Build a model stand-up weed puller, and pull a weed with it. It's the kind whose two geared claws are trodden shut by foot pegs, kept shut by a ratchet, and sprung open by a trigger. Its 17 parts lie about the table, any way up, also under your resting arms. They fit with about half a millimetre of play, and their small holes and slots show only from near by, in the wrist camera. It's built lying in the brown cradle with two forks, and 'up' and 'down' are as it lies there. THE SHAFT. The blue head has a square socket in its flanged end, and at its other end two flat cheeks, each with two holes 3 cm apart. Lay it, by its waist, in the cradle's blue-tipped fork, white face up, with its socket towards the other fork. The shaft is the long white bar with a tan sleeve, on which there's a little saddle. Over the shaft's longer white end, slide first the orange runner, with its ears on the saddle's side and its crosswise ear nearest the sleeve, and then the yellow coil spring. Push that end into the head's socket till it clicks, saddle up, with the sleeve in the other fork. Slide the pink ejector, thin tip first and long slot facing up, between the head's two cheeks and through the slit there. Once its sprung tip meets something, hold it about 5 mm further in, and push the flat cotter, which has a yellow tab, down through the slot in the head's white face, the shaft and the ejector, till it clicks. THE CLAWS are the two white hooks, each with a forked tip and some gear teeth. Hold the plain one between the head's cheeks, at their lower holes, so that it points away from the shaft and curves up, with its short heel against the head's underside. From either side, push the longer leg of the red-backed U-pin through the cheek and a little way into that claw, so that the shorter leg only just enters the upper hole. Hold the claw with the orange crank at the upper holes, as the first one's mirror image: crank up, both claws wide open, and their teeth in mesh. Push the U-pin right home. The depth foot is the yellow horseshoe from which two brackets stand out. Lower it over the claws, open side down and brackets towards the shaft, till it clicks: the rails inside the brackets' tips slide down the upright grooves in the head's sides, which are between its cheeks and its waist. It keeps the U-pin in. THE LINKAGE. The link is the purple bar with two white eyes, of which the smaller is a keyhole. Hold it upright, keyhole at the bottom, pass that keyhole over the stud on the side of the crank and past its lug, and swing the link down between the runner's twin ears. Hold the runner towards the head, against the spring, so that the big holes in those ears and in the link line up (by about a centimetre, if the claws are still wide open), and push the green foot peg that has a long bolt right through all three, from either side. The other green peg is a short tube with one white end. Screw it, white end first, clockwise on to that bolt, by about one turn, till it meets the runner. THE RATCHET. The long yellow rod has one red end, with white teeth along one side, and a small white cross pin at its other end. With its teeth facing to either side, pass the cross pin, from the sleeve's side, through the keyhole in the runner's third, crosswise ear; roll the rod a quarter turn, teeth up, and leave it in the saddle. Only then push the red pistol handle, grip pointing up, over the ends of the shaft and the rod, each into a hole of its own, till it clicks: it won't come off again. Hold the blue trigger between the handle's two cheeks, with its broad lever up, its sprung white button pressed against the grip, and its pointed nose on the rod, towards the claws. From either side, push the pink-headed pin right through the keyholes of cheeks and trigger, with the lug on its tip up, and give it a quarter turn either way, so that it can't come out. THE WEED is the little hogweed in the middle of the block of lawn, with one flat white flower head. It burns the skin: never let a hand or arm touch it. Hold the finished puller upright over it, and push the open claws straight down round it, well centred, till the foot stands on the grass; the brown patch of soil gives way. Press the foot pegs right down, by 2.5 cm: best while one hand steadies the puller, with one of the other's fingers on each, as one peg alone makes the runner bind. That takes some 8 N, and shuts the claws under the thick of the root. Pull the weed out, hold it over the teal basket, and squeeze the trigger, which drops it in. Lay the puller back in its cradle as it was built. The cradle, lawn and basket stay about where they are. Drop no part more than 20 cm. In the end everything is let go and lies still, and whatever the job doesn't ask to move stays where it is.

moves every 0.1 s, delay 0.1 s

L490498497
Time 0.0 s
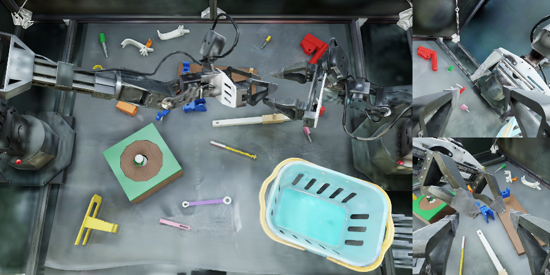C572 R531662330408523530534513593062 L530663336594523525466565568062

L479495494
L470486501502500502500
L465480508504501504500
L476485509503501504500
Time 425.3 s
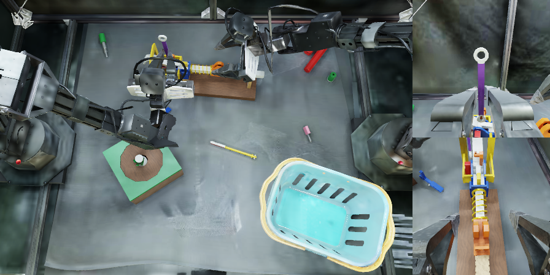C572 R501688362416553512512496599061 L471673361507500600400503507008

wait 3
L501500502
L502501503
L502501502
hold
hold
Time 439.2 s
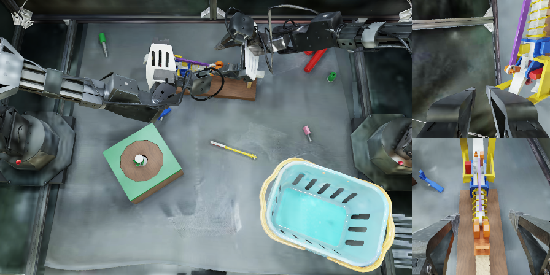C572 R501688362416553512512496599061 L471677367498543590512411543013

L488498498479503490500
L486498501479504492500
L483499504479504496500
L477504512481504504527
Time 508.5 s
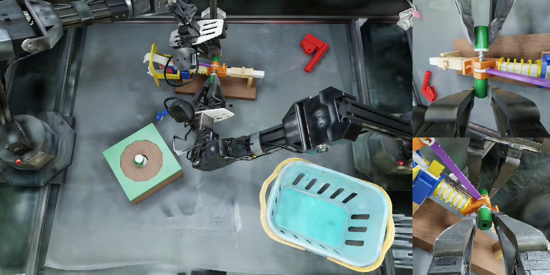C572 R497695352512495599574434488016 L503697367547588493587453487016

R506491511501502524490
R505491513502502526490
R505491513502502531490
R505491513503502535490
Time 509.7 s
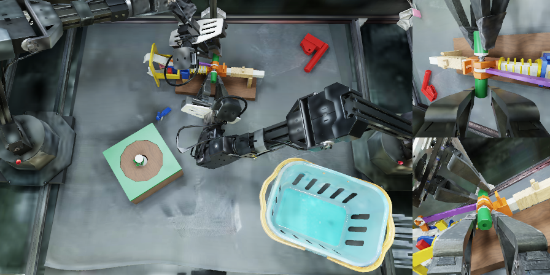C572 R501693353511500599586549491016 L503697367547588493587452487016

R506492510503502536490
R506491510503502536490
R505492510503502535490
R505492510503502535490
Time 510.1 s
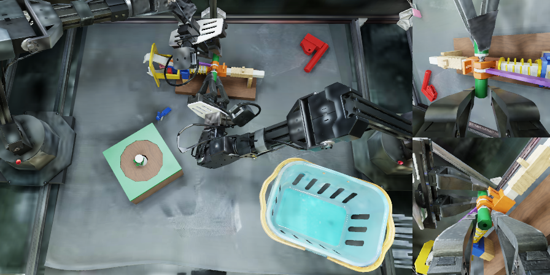C572 R502694353510501600554584494016 L503697367547588492587452487016

R505492510503502536490
R505493510503502536490
R505494510503502535490
R504494510503503535490
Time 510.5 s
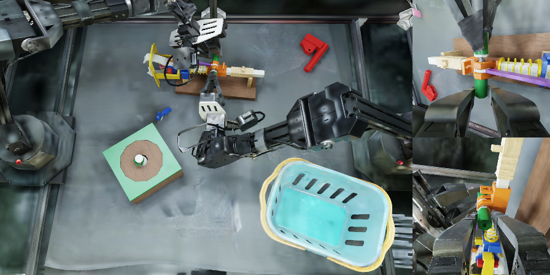C572 R503695353508502600510599498016 L503697367547588492587452488016

R504496510503503534490
R504497510504504534490
R503497509503503521490
R502499510501503508490
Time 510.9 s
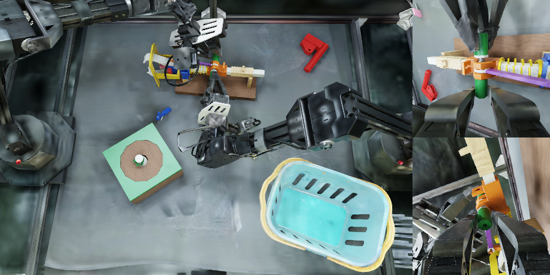C572 R503696353507502600467594501016 L503697367547588492587452488016

R501500510501503501490
R501500510500503500490
R500500500500500500490
R500500500
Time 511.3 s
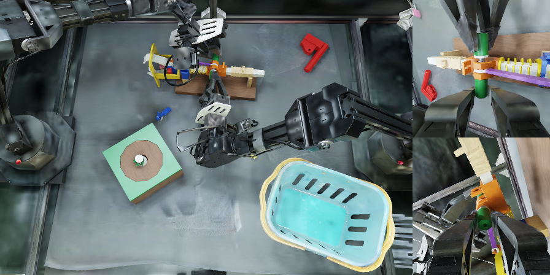C572 R503696354508501600462593502016 L503697367547588493587453487016

hold
hold
hold
hold
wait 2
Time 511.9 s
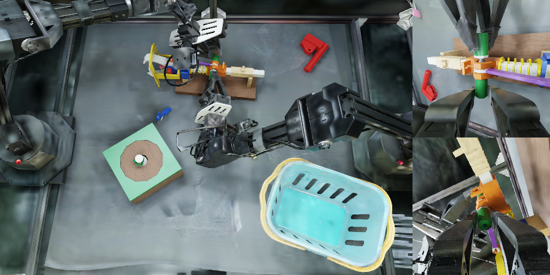C572 R503696353508501600462592502016 L503697367547588493587453487016

hold
hold
hold
hold
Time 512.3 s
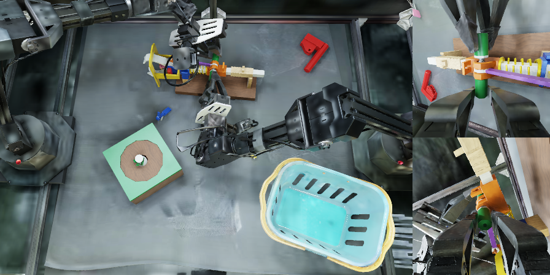C572 R503696353508501600463593502016 L503697367547588493587453487016

R500500499
R500499498
R500500498500501500516
R500500498500500500516
R500500498500500501513
R501500498
R501501498497501479500
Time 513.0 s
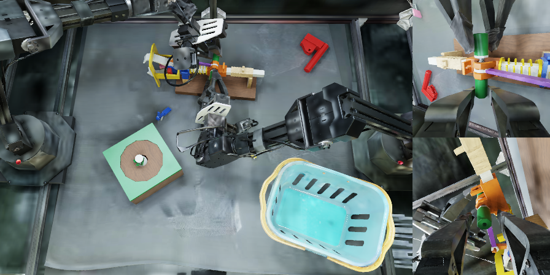C572 R502696353507501600463593502030 L503697367547588492587452487016

R501501498495502457500
R501500498494502445500
R501499498494502444500
R501499499494502443500
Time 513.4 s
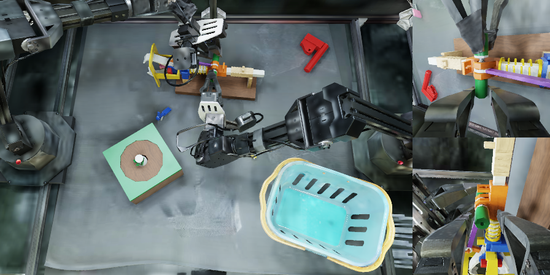C572 R502695354509502600518598497030 L503697367547588492587452487016

R501498499494502444500
R500497499494502444500
R500497499495502445500
R499496499495502446500
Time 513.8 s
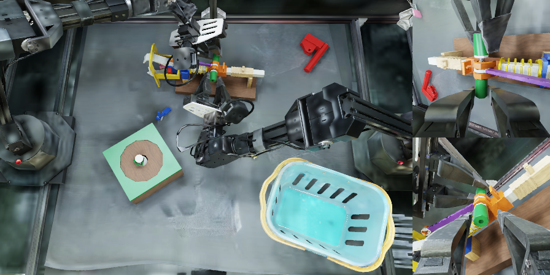C572 R501695354511501599582556490030 L503697367547588492587452487016

R499496500495502445500
R499497500494502445500
R500498500494502445500
R499499500494502445500
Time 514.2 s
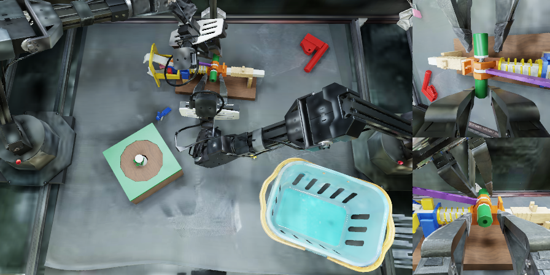C572 R499694354512498599598483488030 L503697367547588492587452487016

R499499501494502445500
R499500500495502446500
R500502501495502445500
R500503500497502467500
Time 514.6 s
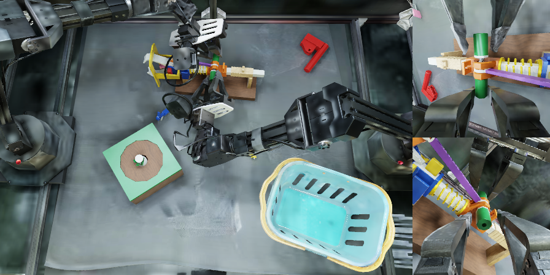C572 R497695354511496599558419490030 L503697367547588492587452487016

R500503500499501489500
R500502500
hold
R500502499
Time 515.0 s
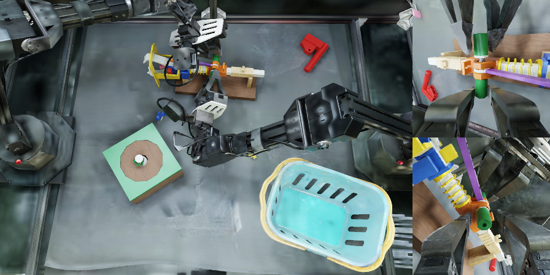C572 R497695354510495599540409491030 L503697367547588492587452487016

R500502499
R501502500
R501502500
R501502500
R500502499
R500502499
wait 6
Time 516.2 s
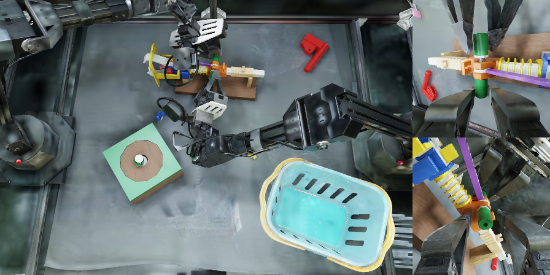C572 R497696354511495599541409491031 L503697367547588492587452487016

hold
hold
R500500501499500500470
R500500501499500500470
R500500501500500500483
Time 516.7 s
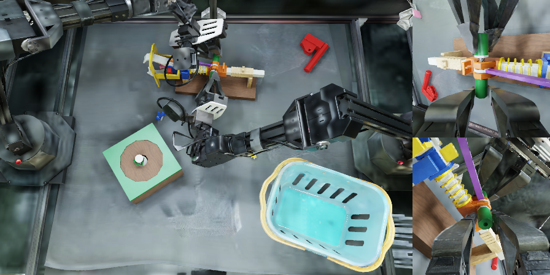C572 R497696354511496599541409491017 L503697367547588493587452487016

R500500500500500500485
R500500500500500500485
R500500500500500500485
R500499499501500516490
R500499499503500533490
R500500500504500541490
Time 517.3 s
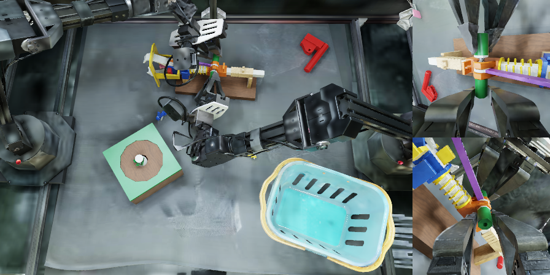C572 R497695354512496599553416490016 L503697367547588492587452487016

R500498499504499543490
R500498500504499543490
R501498500503499543490
R502497500503498542490
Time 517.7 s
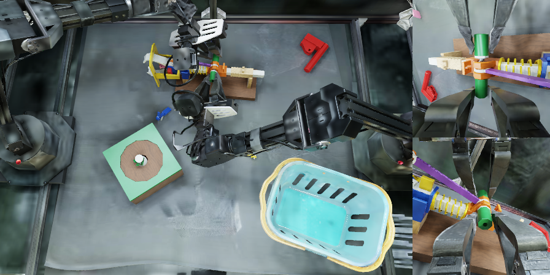C572 R498694354514497599590458486016 L503697367547588492587453487016

R503495500504498542490
R503495500504499542490
R503495499504499542490
R503495500503499542490
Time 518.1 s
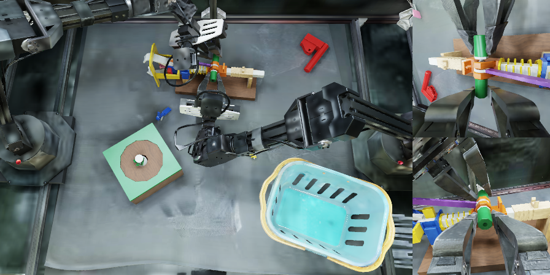C572 R500694354513499599598514487016 L503697367547588492587453487016

R502495500503499542490
R502495500503499541490
R502495500504499541490
R501495500504499542490
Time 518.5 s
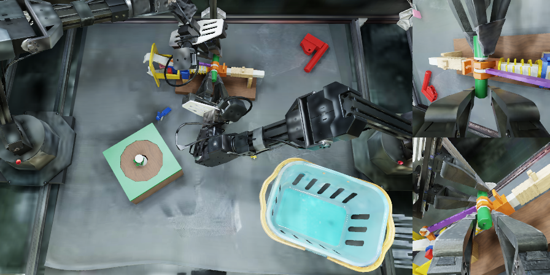C572 R501694354512501599575565490016 L503697367547588492587452487016

R501496500504499541490
R501497500504499541490
R501498500504499541490
R500500499504499541490
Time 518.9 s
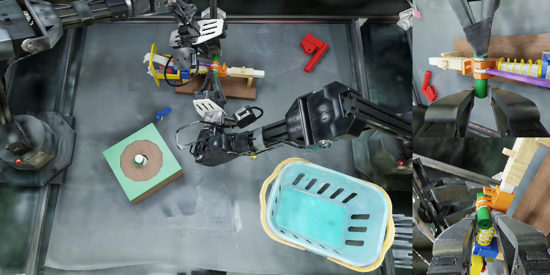C572 R502695354511502599527596495016 L503697367547588492587452487016

R500501499505499541490
R500503500505499540490
R500504500505499540490
R499503499503499523490
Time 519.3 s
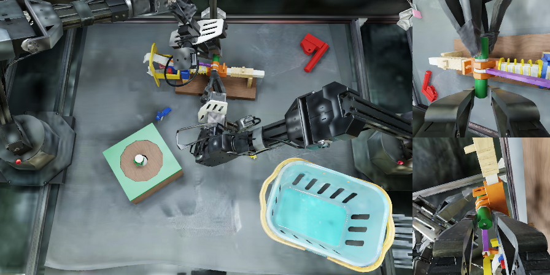C572 R503696354509502600470595501016 L503697367547588492587452487016

R500503499501499507490
R500503499
R500502499
R500503499499499497490
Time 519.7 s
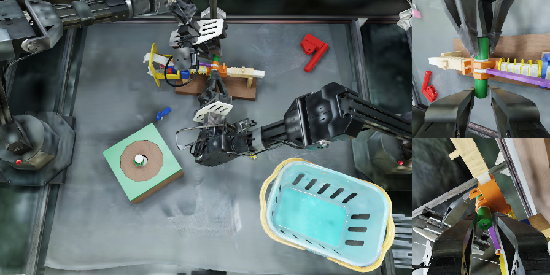C572 R503697354508501600456590503016 L503697367547588492587452487016

R500503499499499497490
R500502499
R500503499
R500502499
R500502499
R500503499
R500503499
R500503499
R500503499
R500503499
hold
R501502499
hold
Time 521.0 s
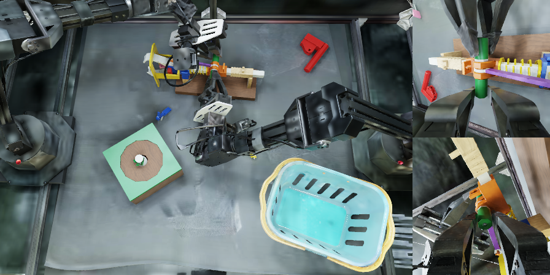C572 R503697355508501600457590502016 L503697367547588492587453487016

hold
hold
R500499499
R501498499
R500498498500500500516
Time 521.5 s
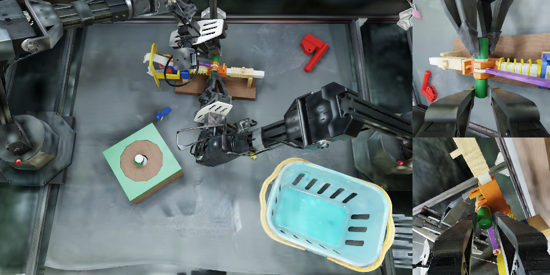C572 R503697355508501600458591502016 L503697367547588492587453487016

R501498499500501500516
R501498499500501500513
R500497498
R500497499499500479500
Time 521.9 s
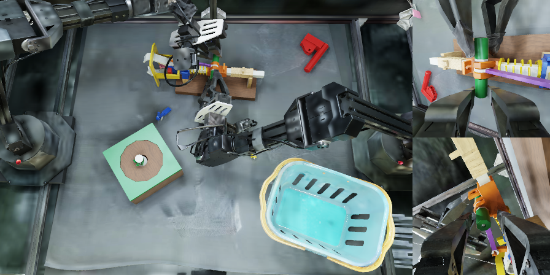C572 R503697355508502600459591501030 L503697367547588492587452487016

R500496499497500458500
R499496499496501446500
R499495499496501445500
R499494499495501445500
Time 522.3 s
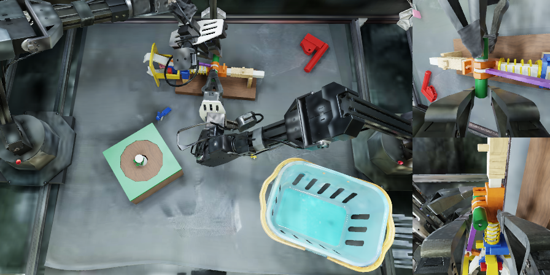C572 R503697355510503599512599496031 L503697367547588492587452487016

R499494500495501445500
R498493499495500446500
R497493499495500446500
R498492499497501468500
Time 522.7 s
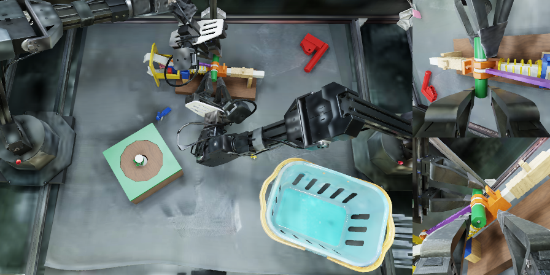C572 R502696355512502599578562490031 L503697367547588492587452487016

R497491499500500490500
R497491499
R497491499501500503500
R497491499501500503500
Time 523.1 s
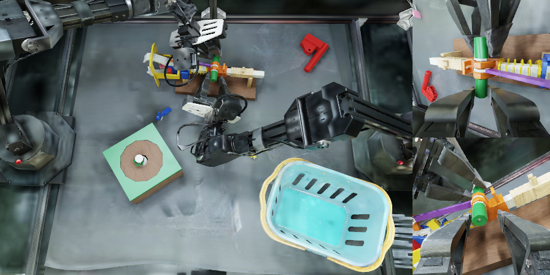C572 R501696355512501599589544488031 L503697367547588492587452487016

R497491500501500503500
R497491499501500503500
R497491499501500503500
R497491499501500503500
R497491499501500503500
R497491499501500503500
R498491500501501503500
R498491500501501504500
R497491499501500504500
R497491499501500503500
R497491499501500504500
R498491500501501504500
R498491500501501504500
R497491500501500504500
R497491499501500503500
R497491499501500504500
R497490500501500504500
R498491500501501504500
R497491499501500504500
R498491500501500503500
R497488499501501504500
R496485499501500504500
R496483498501500504500
R496481498501500504500
R496484499501501504500
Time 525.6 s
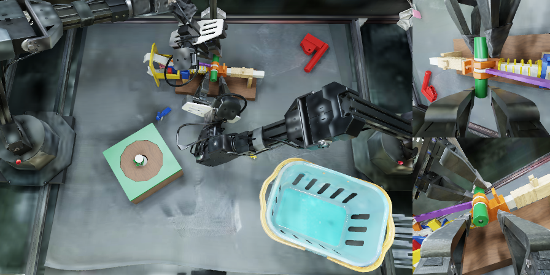C572 R501696355512502599589544488031 L503697367547588492587452487015

R496485499502500504500
R497487498502500504500
R497488499501500504500
R498488499501501504500
